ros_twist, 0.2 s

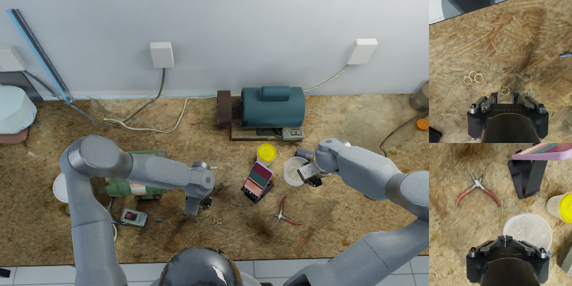R 436 -370 85, 10 5 -99, 91 40 11, 2. L 365 25 19, 0 0 -100, 28 96 0, 29. Camera -21 -16 1327, 45 -2 -89, -3 -100 0

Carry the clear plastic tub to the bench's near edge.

right_twist: {linear: {x: -0.002, y: -0.001, z: 0.005}, angular: {x: 0.00, y: 0.00, z: 0.00}}
right_gripper: {position: 0.000}
left_twist: {linear: {x: -0.002, y: -0.004, z: 0.000}, angular: {x: -0.02, y: 0.01, z: 0.01}}
left_gripper: {position: 0.028}
